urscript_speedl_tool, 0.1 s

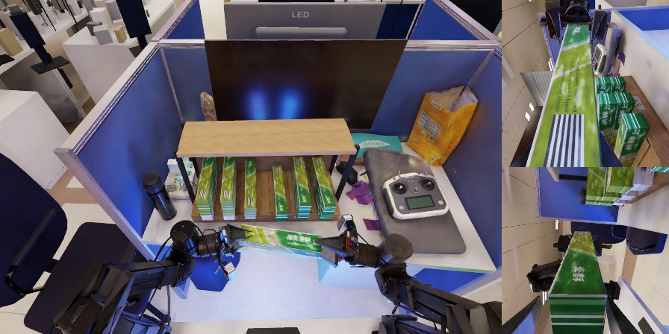R 159 662 294, -97 0 23, 1 100 8, 58. L -19 664 326, 98 -1 18, 0 100 6, 33. Camera 849, -2 75 66, 100 3 0

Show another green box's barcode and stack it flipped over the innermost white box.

speedl(in_tool([0.040, 0.004, -0.097, 0.02, 0.50, 0.04]), a=5) # right
rq_move(86) # right
speedl(in_tool([0.000, 0.000, 0.000, 0.00, 0.00, 0.00]), a=5) # left
rq_move(255) # left
